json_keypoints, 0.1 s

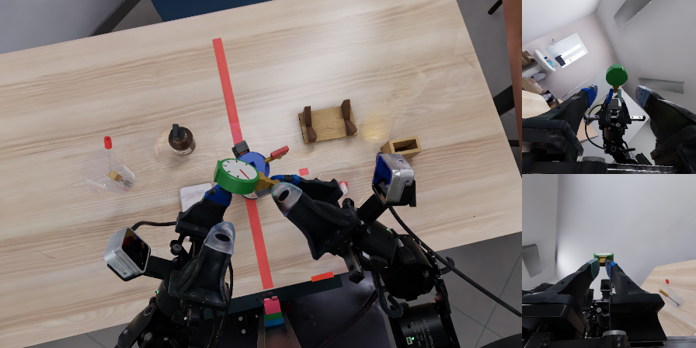R 216 -18 384, 56 68 47, 68 -6 -73, 9. L 207 38 369, 60 -53 60, -69 5 72, 62. Camera 148 15 779, 21 -5 -98, -21 -98 1
{"right": {"points": [148.9, -100.2, 327.7, 206.0, -17.5, 394.8, 225.6, -19.1, 373.9]}, "left": {"points": [135.7, 102.0, 297.2, 178.9, 40.1, 399.1, 235.5, 36.1, 339.5]}}

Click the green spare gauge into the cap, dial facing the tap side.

{"right": {"points": [148.7, -100.2, 327.8, 208.9, -17.7, 391.6, 222.5, -18.8, 377.1]}, "left": {"points": [140.2, 97.8, 302.5, 184.2, 36.2, 404.3, 240.6, 32.4, 344.3]}}
